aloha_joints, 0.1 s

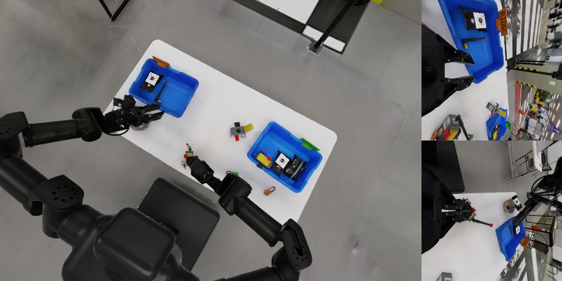R joints 113 -132 -81 -124 -60 29 -4, 312 54 120, 15 69 -70, 98 -22 0, 0. L joints -42 86 -81 -112 81 -3 4, 444 312 125, 71 -38 -60, -35 -92 17, 36. Camera 292 -82 1152, 15 9 -98, 52 -85 0
[-0.736, 1.503, -1.422, -1.963, 1.421, -0.056, 0.061, 0.35, 1.974, -2.304, -1.418, -2.157, -1.050, 0.514, -0.070, 0.00]

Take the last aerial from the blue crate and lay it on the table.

[-0.822, 1.475, -1.353, -1.945, 1.552, 0.186, 0.154, 0.35, 1.974, -2.304, -1.418, -2.157, -1.050, 0.514, -0.070, 0.00]
